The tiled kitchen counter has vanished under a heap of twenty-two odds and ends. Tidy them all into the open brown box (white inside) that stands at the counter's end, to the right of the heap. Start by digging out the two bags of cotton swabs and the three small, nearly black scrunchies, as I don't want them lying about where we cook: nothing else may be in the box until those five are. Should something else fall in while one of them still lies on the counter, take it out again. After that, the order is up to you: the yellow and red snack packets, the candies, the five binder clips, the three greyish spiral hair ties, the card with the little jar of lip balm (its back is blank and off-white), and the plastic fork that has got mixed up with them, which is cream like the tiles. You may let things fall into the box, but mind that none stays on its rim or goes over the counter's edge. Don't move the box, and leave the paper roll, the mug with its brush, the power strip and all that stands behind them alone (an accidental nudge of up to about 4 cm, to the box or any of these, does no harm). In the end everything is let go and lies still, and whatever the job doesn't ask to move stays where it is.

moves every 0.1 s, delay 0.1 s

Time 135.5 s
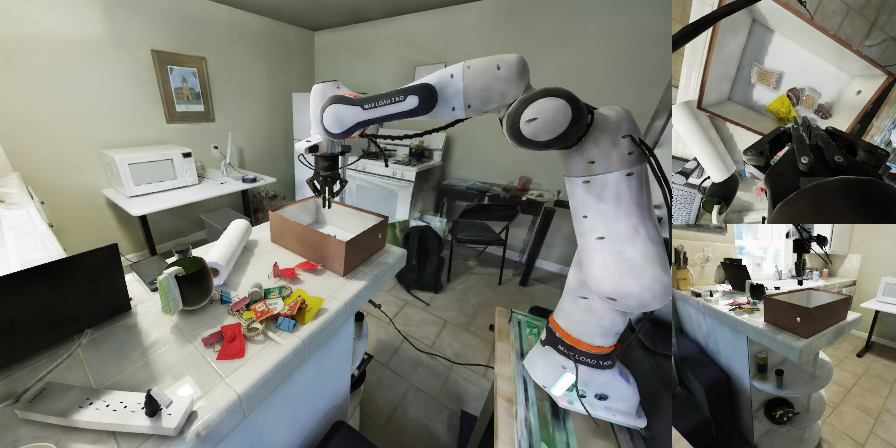C525 R495578450502600505597499476017e599507389

R479501495496497503540
R473501484497496502534
R466502473497494502525
R463503467497493501516
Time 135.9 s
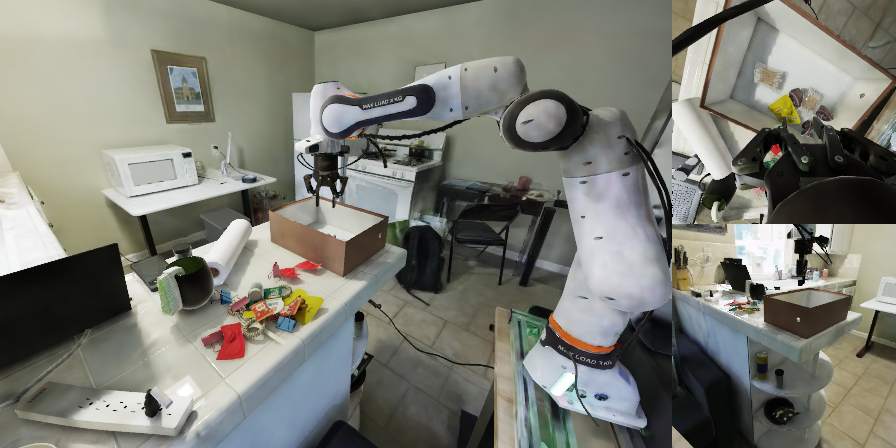C525 R493578450501600503598500480053e598508390

R461504465498491501505
R461504465498490500500
R462506466498490500500
R464508468499489499500
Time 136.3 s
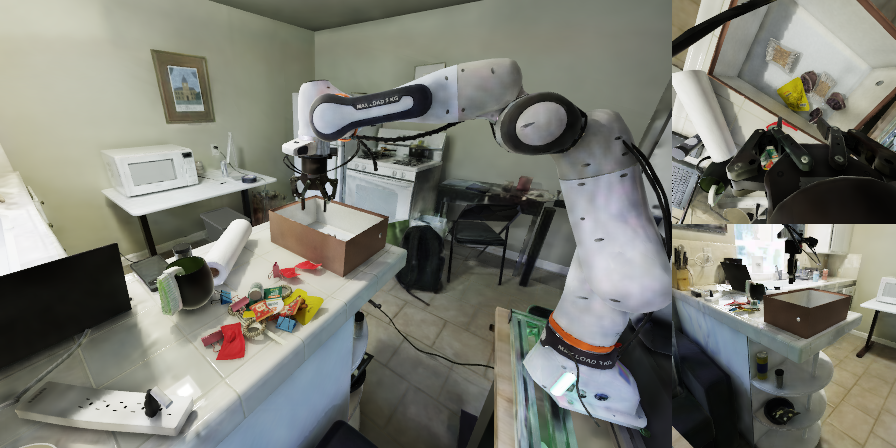C525 R484578439499600502599502489063e595509388

R465512469499489498500
R466514469499489498500
R467518469499489498500
R468521470499489498500
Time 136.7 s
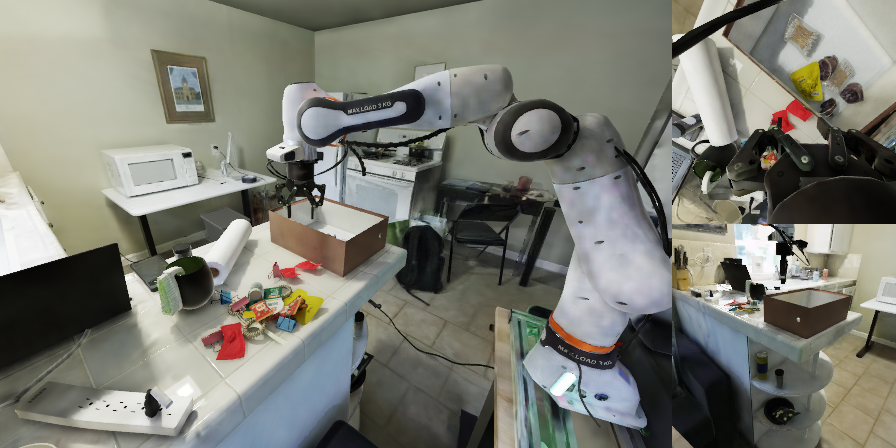C525 R475580429498600502600502500063e590513386

R470525472499489498500
R471527474499490498500
R477522483499493499500
R478522486499494499500
